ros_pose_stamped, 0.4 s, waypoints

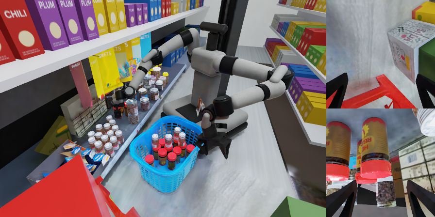R 530 -293 132, -11 -66 -75, 97 -23 5, 66. L 341 422 210, -5 47 -88, -22 86 47, 89. Camera 781 687 761, -45 -69 -56, -84 55 0
right_pose: {position: {x: 0.5302, y: -0.2930, z: 0.1323}, orientation: {x: 0.738, y: 0.572, z: -0.264, w: 0.240}}
right_gripper: {position: 0.0655}
left_pose: {position: {x: 0.3406, y: 0.4216, z: 0.2104}, orientation: {x: -0.114, y: 0.963, z: 0.244, w: 0.002}}
left_gripper: {position: 0.0894}

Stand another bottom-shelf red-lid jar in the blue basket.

right_pose: {position: {x: 0.5151, y: -0.3222, z: 0.1012}, orientation: {x: 0.727, y: 0.583, z: -0.280, w: 0.229}}
right_gripper: {position: 0.0672}
left_pose: {position: {x: 0.3408, y: 0.4218, z: 0.2106}, orientation: {x: -0.115, y: 0.963, z: 0.245, w: 0.003}}
left_gripper: {position: 0.0893}
